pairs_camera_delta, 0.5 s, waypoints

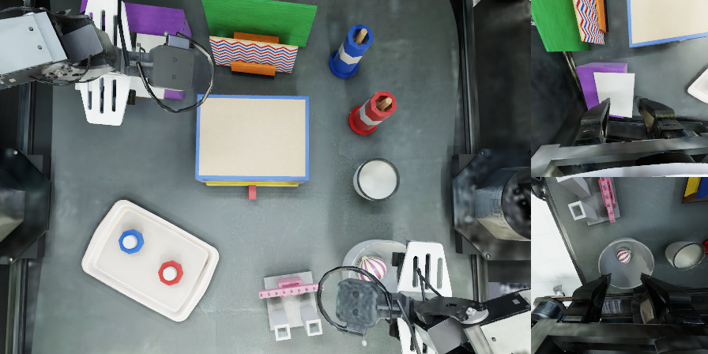R 197 162 552, -3 8 100, 8 -99 9, 54. L -208 -160 554, -1 -15 99, -8 99 15, 49. Camera 700, 3 -8 -100

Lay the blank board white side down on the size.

R: position x=+0 y=+0 z=+0 rotation rx=+0.1 ry=+0.1 rz=+0.0 grip=-1 | L: position x=-2 y=+40 z=+15 rotation rx=+38.7 ry=+3.2 rz=+1.9 grip=-18
